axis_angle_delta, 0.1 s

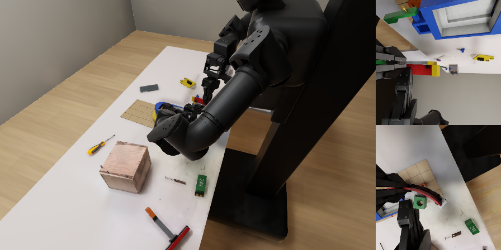R 205 -37 199, 9 30 -95, 47 83 31, 4. L 222 10 185, -31 -90 -31, -4 -32 95, 7. Camera 57 743 851, 21 -65 -73, -95 -31 0

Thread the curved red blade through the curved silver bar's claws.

right position: -0.4 0.2 0.0; rotation: -0.16 0.30 -0.94 1.1; gripper: 0.0
left position: 0.0 0.0 0.0; rotation: -0.89 -0.45 0.00 0.1; gripper: 0.0
